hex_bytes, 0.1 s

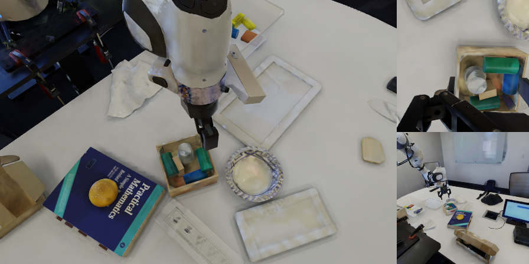R 4 530 271, 2 100 -1, 33 -1 -95, 80. Camera 684, 0 89 45, 100 0 0

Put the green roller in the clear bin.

7EA8418077FC7FE818156
